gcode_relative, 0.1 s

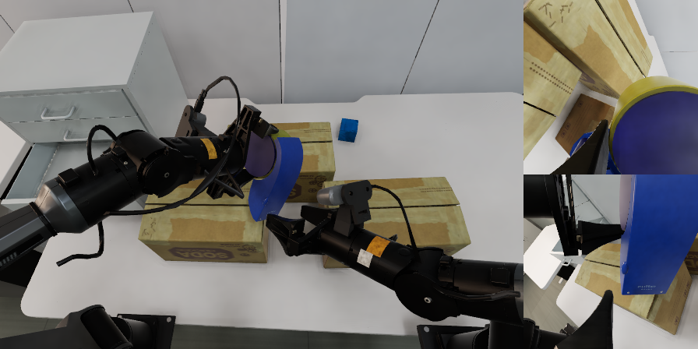R 188 0 253, 55 73 -39, 46 -66 -59, 82. L 288 56 302, 55 -50 -67, 48 -46 74, 87. Camera -11 9 705, 53 8 -84, 3 -100 -8

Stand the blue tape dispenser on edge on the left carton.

T1 G91 G1 X1.7 Y2.1 Z-0.7 A0.3 B0.0 C0.1 S81.5
T2 G91 G1 X0.0 Y0.0 Z0.0 A-0.2 B0.1 C0.1 S46.1
